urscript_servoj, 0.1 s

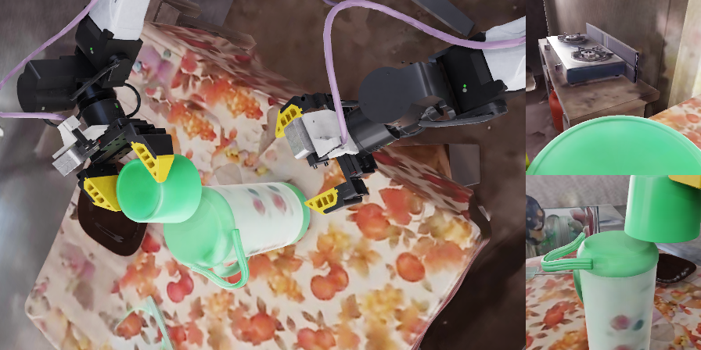R joints 141 61 34 29 -6 -1, -304 -9 110, -84 54 4, 54 84 1, 94. L joints 168 96 88 -4 -71 -14, -449 164 187, -51 -86 -7, -86 51 4, 91. Camera -107 -298 711, -33 46 -83, 43 -71 -56
servoj([2.4647, 1.0576, 0.6015, 0.5012, -0.1089, -0.0092]) # right
rq_move(0) # right
servoj([2.9330, 1.6787, 1.5439, -0.0708, -1.2318, -0.2382]) # left
rq_move(9) # left

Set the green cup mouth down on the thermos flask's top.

servoj([3.0010, 1.7728, 1.6808, -0.1038, -1.1968, -0.2446]) # left
rq_move(26) # left
